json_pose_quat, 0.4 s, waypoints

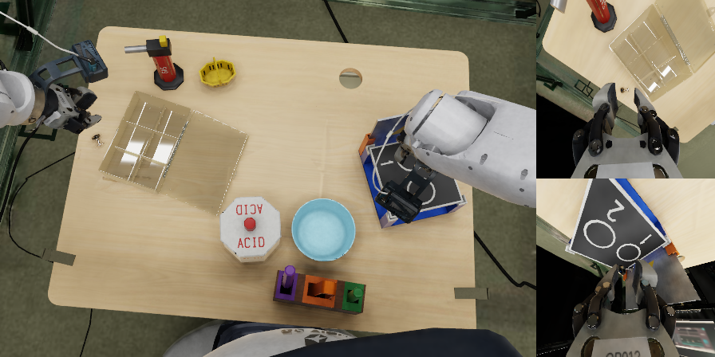R 460 -187 124, 18 -7 -98, 52 85 3, 25. L 498 404 120, 29 -37 -88, -79 -62 0, 27. Camera 125 50 1030, 29 2 -96, 8 -100 0
{"right": {"position": [0.460, -0.187, 0.124], "rotation": [0.099, 0.272, 0.957, -0.011], "gripper": 0.025}, "left": {"position": [0.498, 0.404, 0.120], "rotation": [0.107, 0.872, -0.423, 0.220], "gripper": 0.027}}

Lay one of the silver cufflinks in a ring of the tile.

{"right": {"position": [0.473, -0.193, 0.099], "rotation": [0.097, 0.258, 0.961, -0.025], "gripper": 0.000}, "left": {"position": [0.498, 0.403, 0.120], "rotation": [0.108, 0.872, -0.423, 0.221], "gripper": 0.028}}
